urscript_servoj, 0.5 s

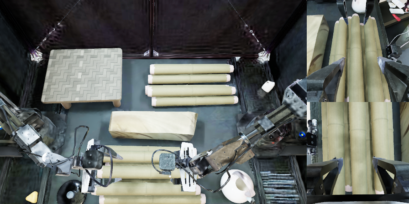R joints 29 3 21 -21 45 45, -168 -68 138, 3 44 -90, 100 -5 1, 54. L joints -44 -16 41 68 38 -90, -174 112 220, -2 -84 -54, -100 2 1, 55. Camera -303 17 959, 44 -2 -90, -1 -100 2
servoj([0.5107, 0.0494, 0.3591, -0.3668, 0.7875, 0.7806]) # right
rq_move(44) # right
servoj([-0.7665, -0.2822, 0.7116, 1.1818, 0.6647, -1.5746]) # left
rq_move(38) # left

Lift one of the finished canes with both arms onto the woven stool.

servoj([0.5232, 0.0488, 0.3470, -0.3680, 0.7837, 0.7784]) # right
rq_move(49) # right
servoj([-0.7700, -0.2822, 0.7011, 1.1894, 0.6725, -1.5772]) # left
rq_move(43) # left
